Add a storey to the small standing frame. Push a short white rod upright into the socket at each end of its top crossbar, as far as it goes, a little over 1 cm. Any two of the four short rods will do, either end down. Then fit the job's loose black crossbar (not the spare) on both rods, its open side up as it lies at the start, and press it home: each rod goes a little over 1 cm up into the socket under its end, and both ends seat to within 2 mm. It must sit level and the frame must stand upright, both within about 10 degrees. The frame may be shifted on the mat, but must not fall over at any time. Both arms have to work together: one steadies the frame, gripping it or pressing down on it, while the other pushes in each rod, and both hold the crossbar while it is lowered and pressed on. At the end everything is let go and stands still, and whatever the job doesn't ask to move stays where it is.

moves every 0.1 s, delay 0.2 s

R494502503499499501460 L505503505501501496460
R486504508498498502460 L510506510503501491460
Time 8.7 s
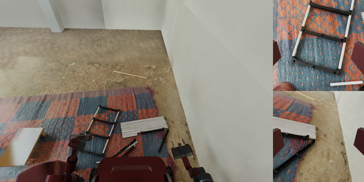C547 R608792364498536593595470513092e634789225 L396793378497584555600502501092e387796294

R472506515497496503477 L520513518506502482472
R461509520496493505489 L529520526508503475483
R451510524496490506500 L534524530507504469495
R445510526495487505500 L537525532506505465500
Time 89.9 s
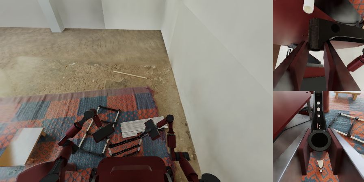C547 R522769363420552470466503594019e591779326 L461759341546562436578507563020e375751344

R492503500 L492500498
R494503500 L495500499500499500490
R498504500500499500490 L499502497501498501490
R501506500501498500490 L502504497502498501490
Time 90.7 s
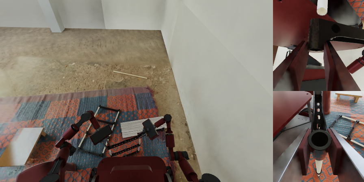C547 R518769363420551468463500593019e590779327 L459760338548564439575506565020e371752341

R501508500 L502501499
hold
hold
hold
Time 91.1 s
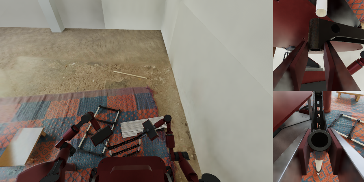C547 R519772363421552468462500592019e590779326 L459761337548564440574507567020e371753341

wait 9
R499500500499502499490 L497499506499503500490
R499498500497505498490 L493498512498505499490
R498496500496506498490 L493497513497505498490
R497496500496505498490 L493496513497505498490
R499498500498502498490 L496497506499503499490
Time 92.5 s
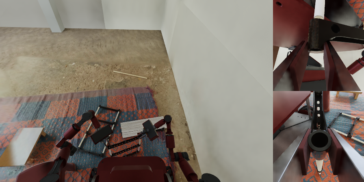C547 R518772363421553470467504594019e590780326 L457761341545562436578508563020e373752342

L500499499500500499490
R501501500502499500490 L502502497501499500490
R502502500 L502504497502499500490
R502502500502499500490 L502503497
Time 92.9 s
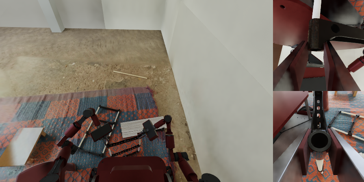C547 R518771363421554471468505595019e590780325 L457760342545561435579508561020e374751343

R502503500 L502503497502500499490
R502502500502499500490 L502503498
R501502500 L502503498502500500490
R501502500502499500490 L502503498503499500490
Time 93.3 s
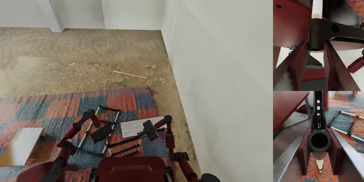C547 R519772363421554471467503594019e590780325 L458762341546562437578506562020e373752342

R501502500 L502503498
R501502500501500499490 L500504498
R501501500501500498490 L499504500501500498490
L500504500
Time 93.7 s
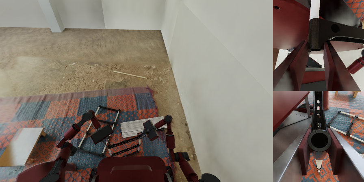C547 R519772363421555472466501594019e591780325 L458763340547564439577504563020e373753341

R500501500500500498490 L500504500500500498490
L499504500
L499504500501501498490
L499503501
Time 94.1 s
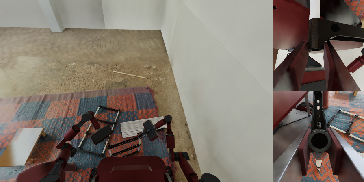C547 R519772364423557472466500594019e591780326 L459763340549562439577501564020e372755340

L500502501
hold
hold
L499502500
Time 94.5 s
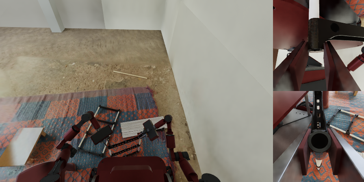C547 R520772364423557472466500594019e591779326 L459763340550561439577500563020e372755340

L499502501
L499502501
hold
L499502501
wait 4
R500500500 L500498500500500501490
R500498500499500501490 L500494501500500502490
R500497500 L500492501500500503490
R500497500499500502490 L500491500499500503490
R499498499498499502490 L500492500498500502490
R499500499498499502490 L499494499497499502490
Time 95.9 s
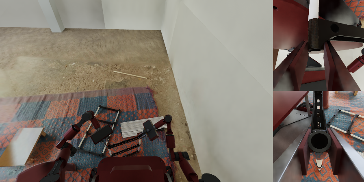C547 R519772364422556471466502594019e591779326 L459761341548563439577503564020e373753341

R498500500498499502490 L498494498497499502490
R498500500497499501490 L498494498497499502490
R499501499499499501490 L500499498
R501502500502499500490 L502503497501499500490
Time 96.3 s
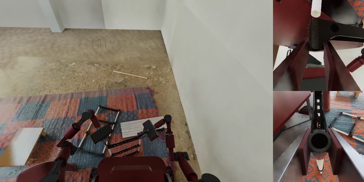C547 R518772363421552468465505594019e590779326 L459758340547562437576508564020e373752342

R502502500503498500490 L502504497503499500490
R502503500 L502504497
R502503500502499500490 L503503497502499500490
R502502500 L502503497
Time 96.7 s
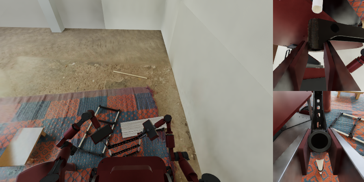C547 R519772363421552467464503593019e590779326 L459759339547563438575507565020e373752342

R501502500 L501502499
hold
hold
hold
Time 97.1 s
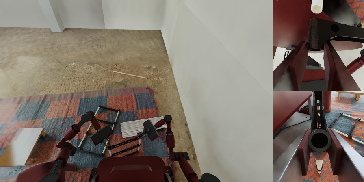C547 R519772363421552468463501593019e590779326 L460760338548564440575506566020e373753341

R498500500500502499490 L496500504499502499490
R496498500499504498490 L492500509498504498490
R496498499497504497490 L490500511497504498490
R495498499497504497490 L490500510497505498490
R497498500 L495500504499502499490
R500500500 L500500499
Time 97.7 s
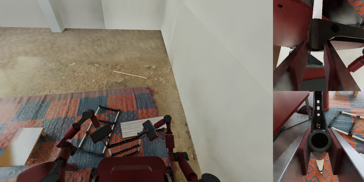C547 R517771363421554471469507595019e589780325 L456761342546560434579506561020e373752342

R501502500502499500490 L502502497501499500490
R502502500 L502503497502499500490
R502502500502499500490 L502503497
R502502500502499500490 L502503498502499500490
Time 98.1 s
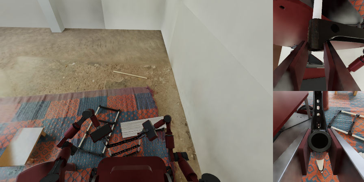C547 R518772363422555471468505595019e589780325 L456761341546561436578506562020e373753342

R502502500502499500490 L502503498
R501502500502499500490 L502503498502499500490
R501502500 L502503498
R502502500502499500490 L502503498502499500490
